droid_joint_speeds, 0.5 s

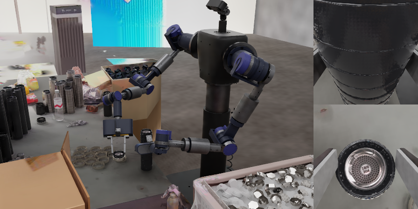R joints 146 -91 -116 -45 49 67 -45, 579 98 129, 16 62 -77, 97 -25 0, 55. L joints 66 99 -102 -81 -57 94 78, 429 111 142, -8 -93 -37, -100 8 1, 64. Camera 939 1675 974, -32 -88 -34, -94 34 0

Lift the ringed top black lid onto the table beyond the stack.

[-0.10, -0.01, -0.02, 0.15, 0.05, -0.21, -0.16, 0.44, 0.00, 0.00, 0.00, 0.00, 0.00, 0.00, 0.00, 0.35]
